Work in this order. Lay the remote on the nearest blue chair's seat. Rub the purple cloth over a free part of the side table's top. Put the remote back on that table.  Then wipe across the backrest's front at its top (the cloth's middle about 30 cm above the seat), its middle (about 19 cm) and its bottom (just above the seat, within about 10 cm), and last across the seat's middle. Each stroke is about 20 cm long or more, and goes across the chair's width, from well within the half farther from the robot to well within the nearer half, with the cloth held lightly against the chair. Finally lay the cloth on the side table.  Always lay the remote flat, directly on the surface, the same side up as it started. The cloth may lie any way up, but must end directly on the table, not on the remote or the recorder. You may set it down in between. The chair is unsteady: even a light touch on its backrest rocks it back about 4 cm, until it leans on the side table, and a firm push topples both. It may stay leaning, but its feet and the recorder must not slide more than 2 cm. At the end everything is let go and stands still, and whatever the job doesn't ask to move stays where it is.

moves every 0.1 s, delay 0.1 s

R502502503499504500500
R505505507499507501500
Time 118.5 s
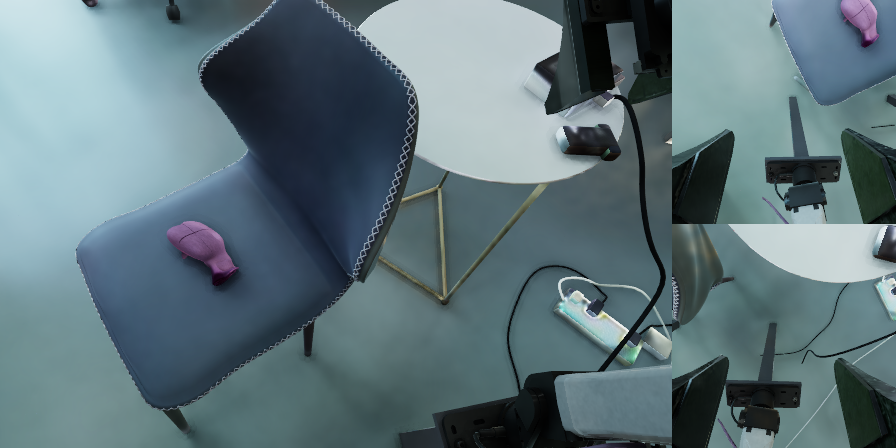C561 R565565322492588547598498520087 L403567291492589545598499520087

R511510515498516502500
R517516522497524503500
R523521527496531503500
R526523529496534503500
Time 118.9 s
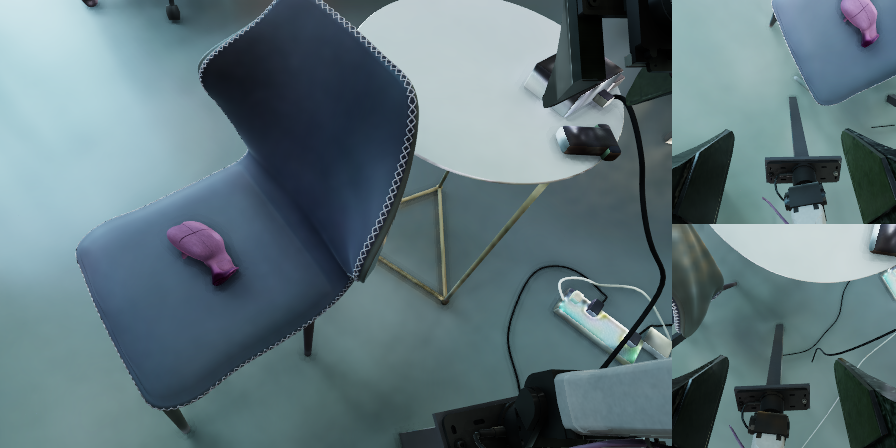C561 R568569327498589545600501504087 L403567291492589545598499520087

R527523529497536503500
R529523528498537503500
R530524527499538502495
R531525526500538502495
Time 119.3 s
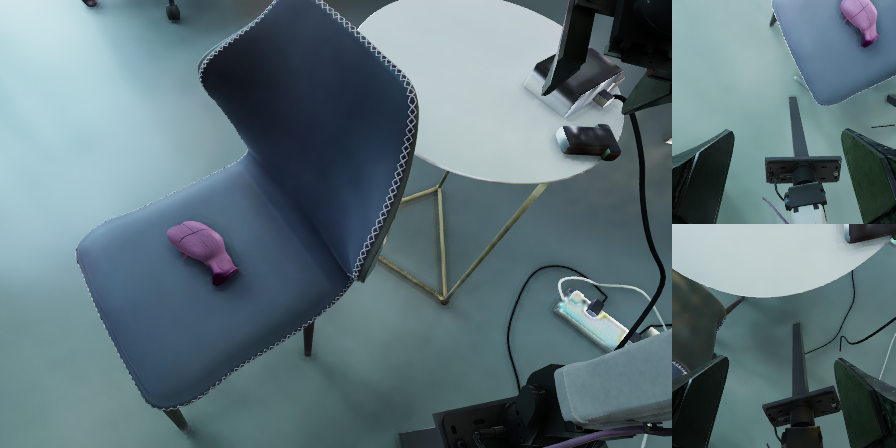C561 R576576335509591540595503470086 L403567291492589545598499520087

R532526525500538501495
R534526525501538501500
R535527524501538501500
R536527523501538500500
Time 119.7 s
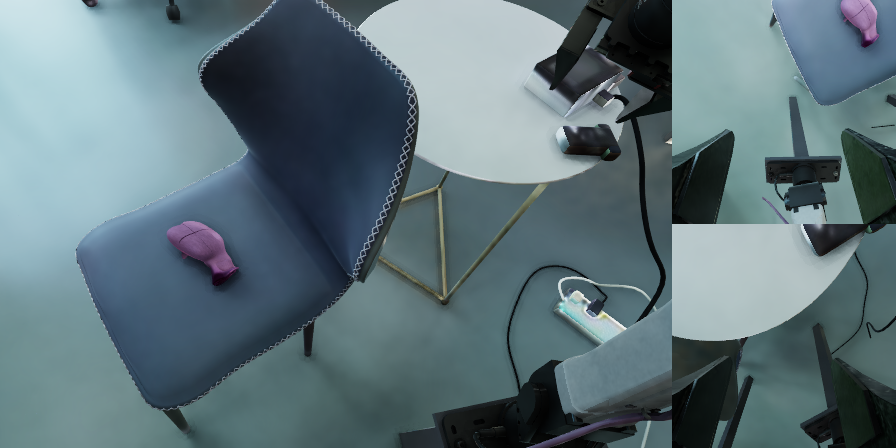C561 R584584343521592534579505439081 L403567291492589545598499520087

R536527521501539500495
R536526520502539499495
R537523519502539499494
R538519519503538499500
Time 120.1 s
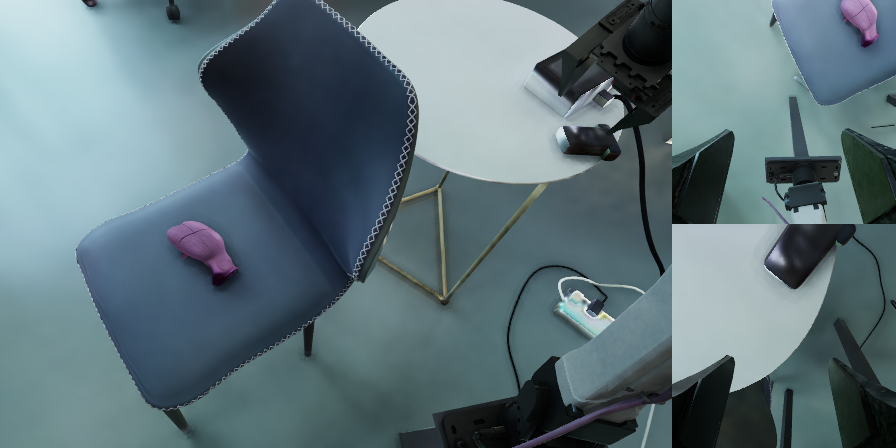C561 R593594348530593523553504415076 L403567291492589545598499520087

R536516518501537499494
R533515514499536500500
R527514507496532501495
R521514497493529502500
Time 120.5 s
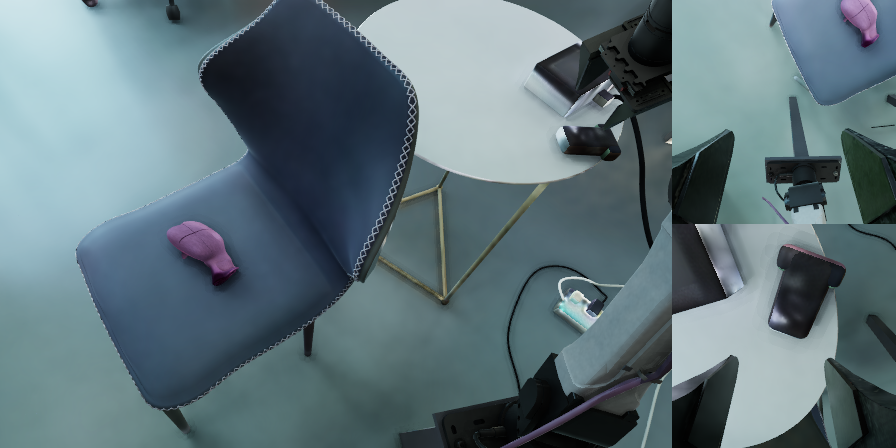C561 R603599358535592517522509403070 L403567291492589545598499520087

R515511489492523501500
R510509487492517501500
R506505485493511500500
R505503486493507500500
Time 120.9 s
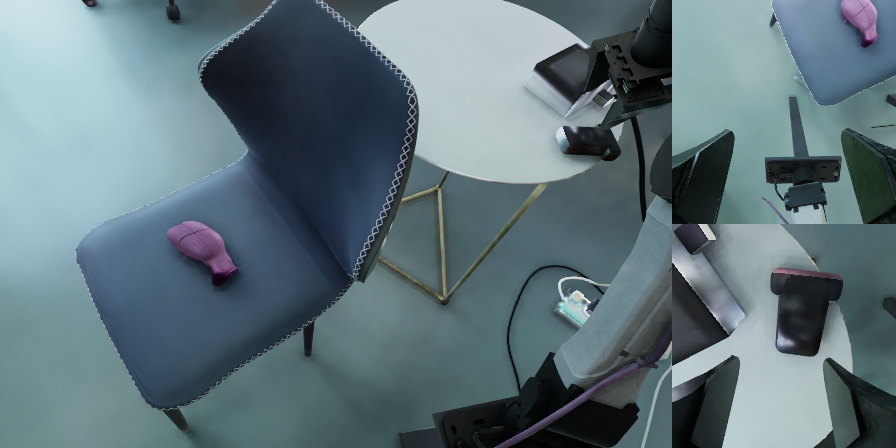C561 R606602359535593509506508400069 L403567291492589545598499520087

R505503486494505499500
R505503487494504499500
R505503488494504499500
R505504488494503499500
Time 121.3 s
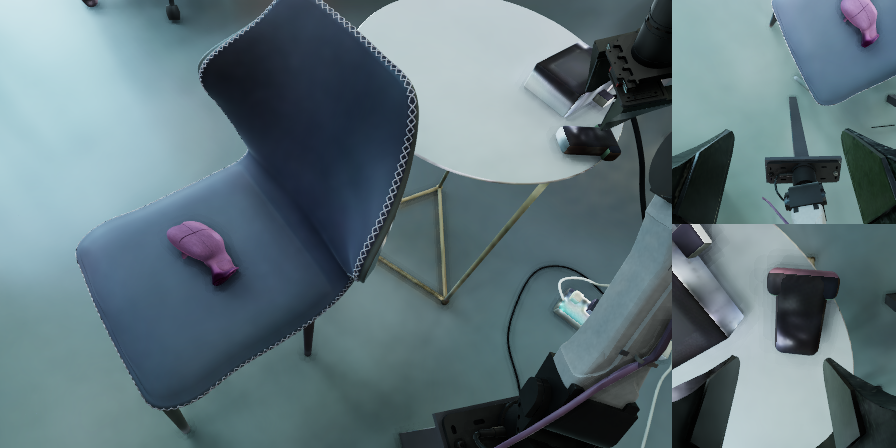C561 R606602358535593508503507400069 L403567291492589545598499520087

R504503489494503499500
R503502493496502499500
R501501496
hold
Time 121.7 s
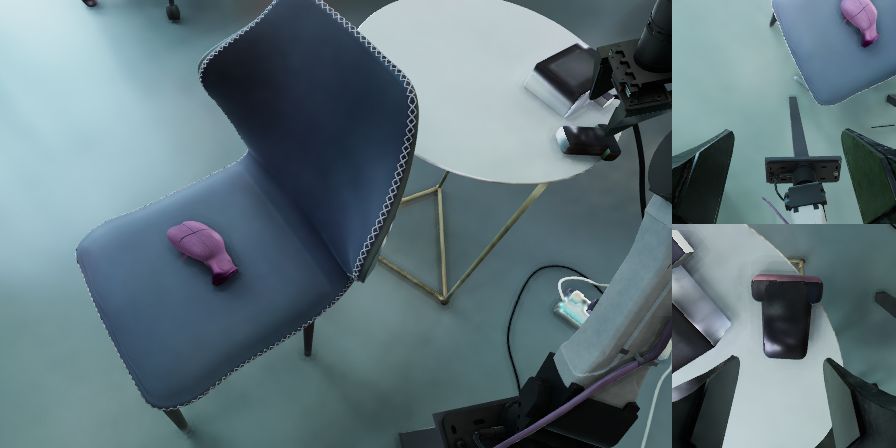C561 R607602356536593503501503400069 L403567291492589545598499520087

hold
hold
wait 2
R499500500499495501508
R498500498497490501508
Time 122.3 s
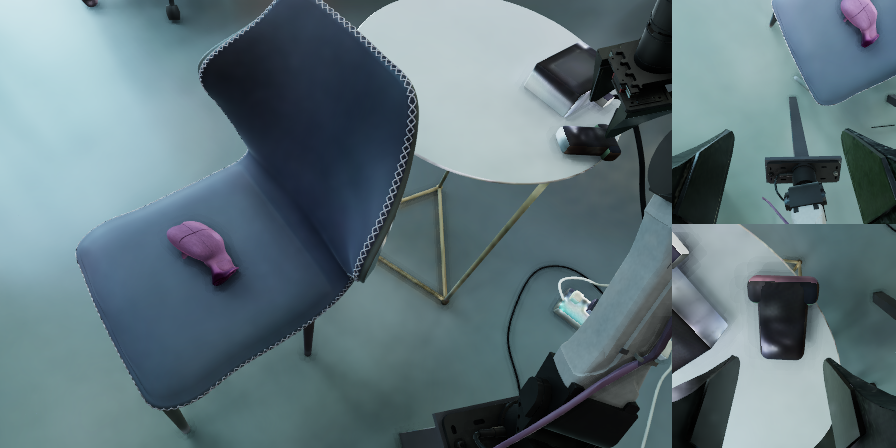C561 R607602355536593502500502400071 L403567291492589545598499520087

R497500496494483501506
R495501494492476502500
R494501492490470502500
R493501491489466503500
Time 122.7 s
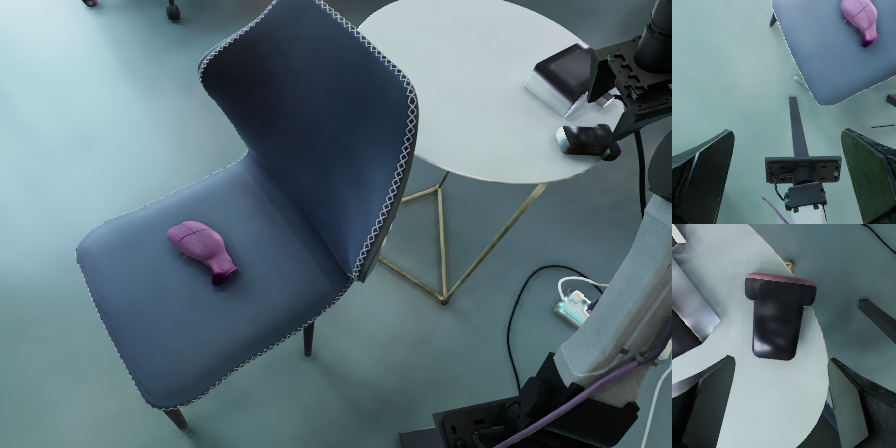C561 R607602354537593502517496401076 L403567291492589545598499520087

R492501491488463504500
R491502491487462504500
R491502491487461505500
R491502491488460505500
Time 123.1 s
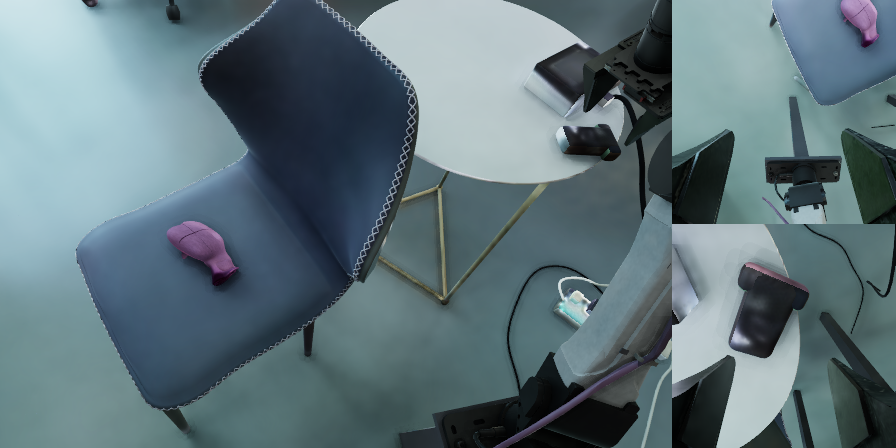C561 R608602351536593502546484413076 L403567291492589545598499520087

R492502492488460506500
R492502492488460506500
R492500494489460506500
R492500494489460506500
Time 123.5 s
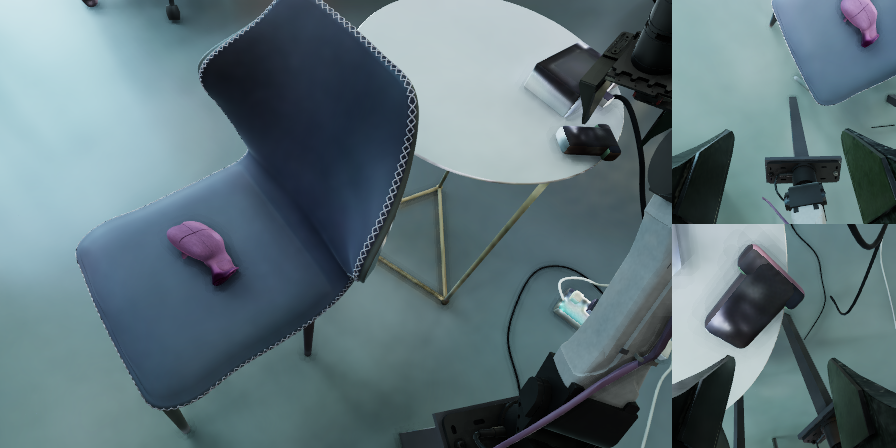C561 R609602348534594503573476436076 L403567291492589545598499520087

R493501495489459506500
R492501496489459506500
R492501497489458506500
R492501497489458506500
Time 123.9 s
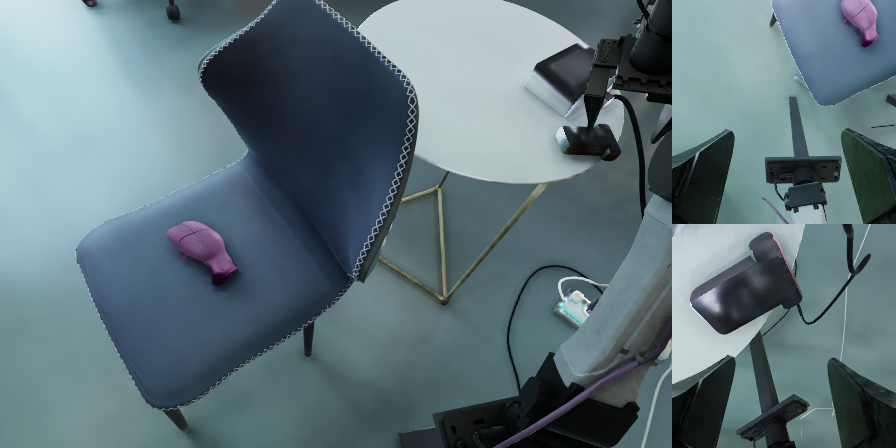C561 R610602347531595504590471467076 L403567291492589545598499520087

R492502498490458506500
R492502499490458506500
R492501501491458506500
R492498504492458505500
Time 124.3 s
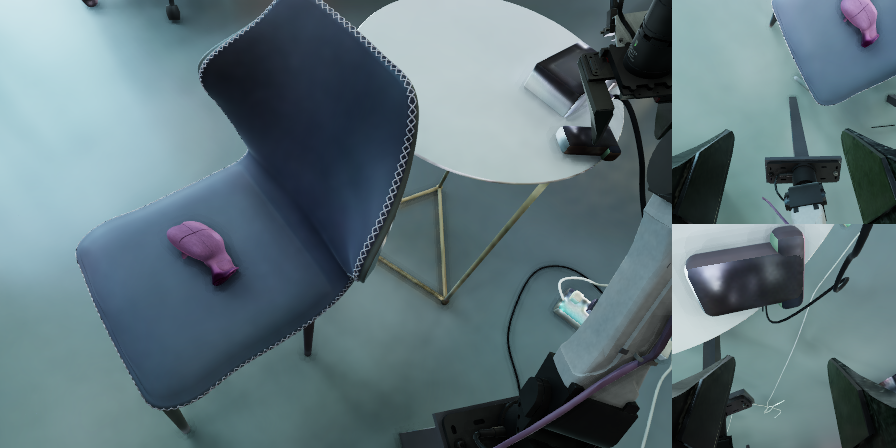C561 R611602346529596503596471504076 L403567291492589545598499520087

R492498505492458505500
R491499505493458506500
R491499505493458506500
R491500506493458506500
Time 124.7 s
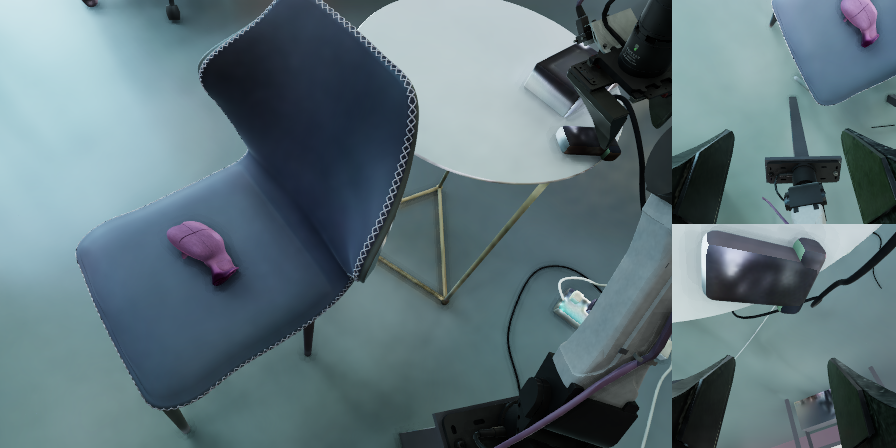C561 R613603347526596504588475540076 L403567291492589545598499520087

R490498508494458506500
R489497509495458506500
R488497510495458506500
R487497510495458506500
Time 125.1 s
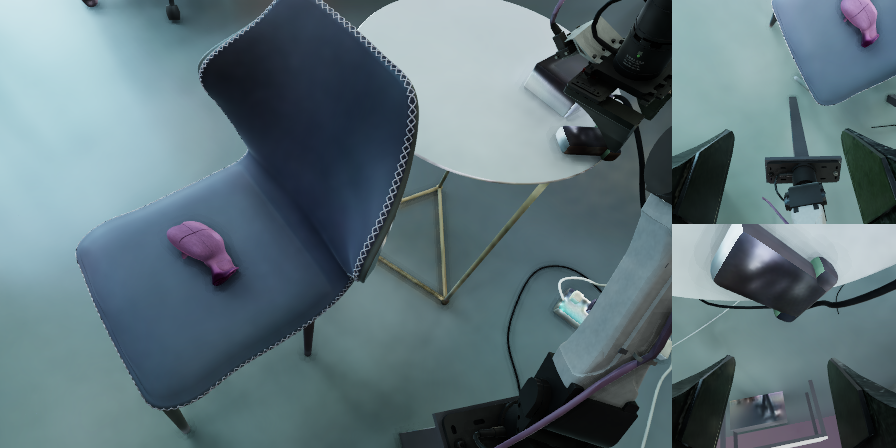C561 R613603349523597504569481570076 L402567291492589545598499520087

R486497511496458506500
R484497511496458506500
R483498510496458506500
R482497511497459506500
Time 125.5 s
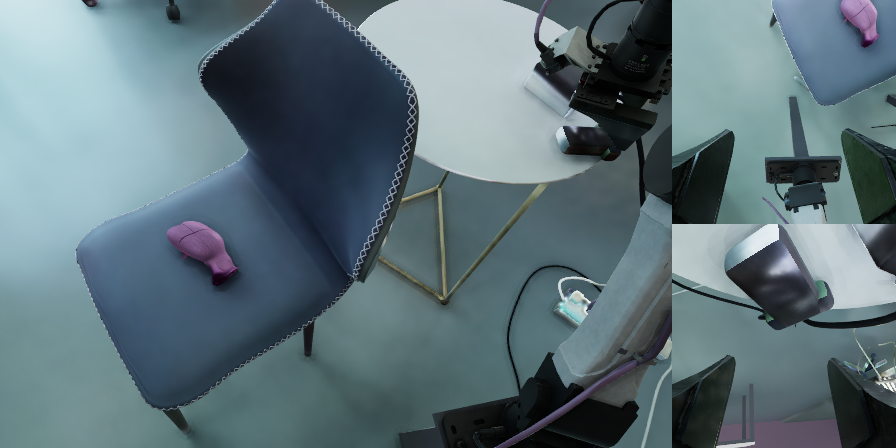C561 R613604352519598504540488591076 L402567291492589545598499520087

R482496510498464505500
R483493509500469505500
R483493508501474505500
R483491507502478505500
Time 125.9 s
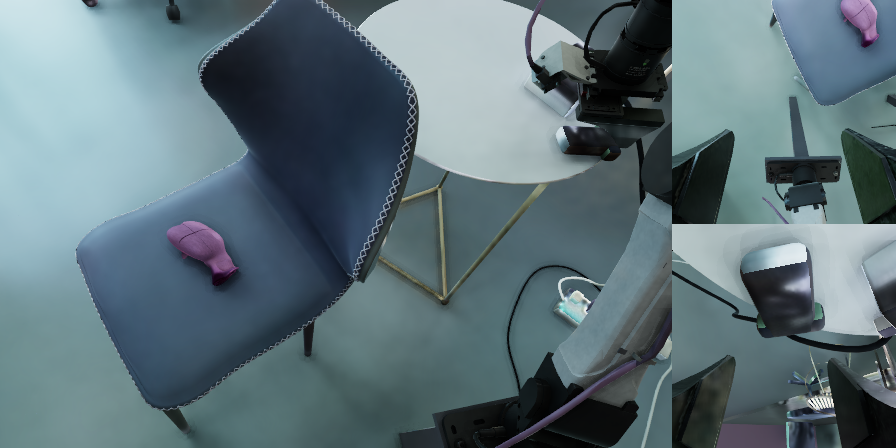C561 R612605354517599503513494599076 L402567291492589545598499520087

R484490506503484505500
R485490504503489505500
R485490503504492505500
R485490503504494505500
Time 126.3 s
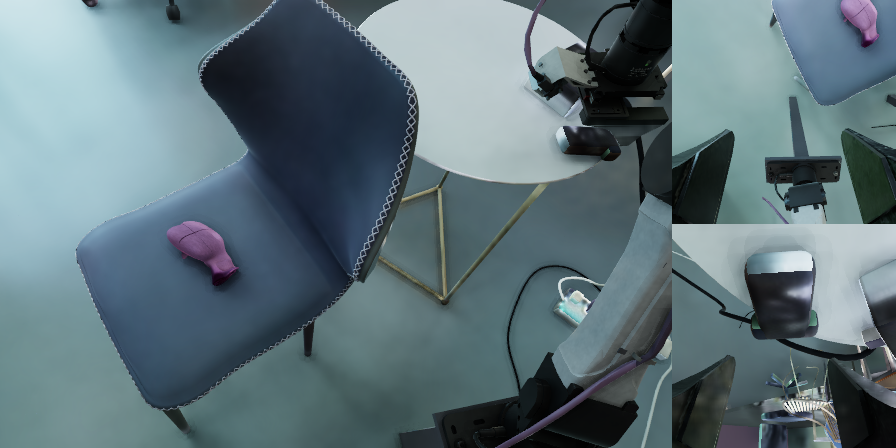C561 R612605355516599503504496600076 L402567291492589545598499520087

R485490502504494505500
R486490502504495505500
R488490501504496504500
R492494500502498503500
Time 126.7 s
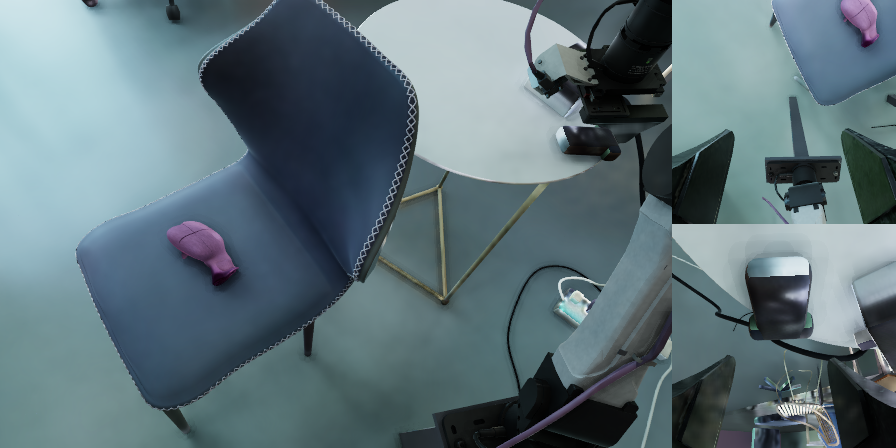C561 R609603356513599507500493600076 L402567291492589545598499520087

R495499500
R498503500
R500503500
R501503499
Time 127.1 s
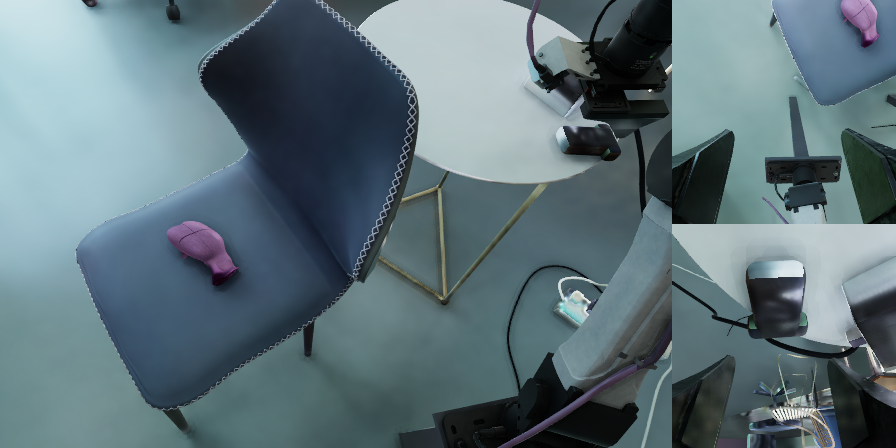C561 R608602356511599508499492600076 L402567291492589545598499520087

R501503499
R501503500
R501503500
R501503500
R501502500
R501502501
R501502501
R501502501
R501502501
R501502501
R501501501
hold
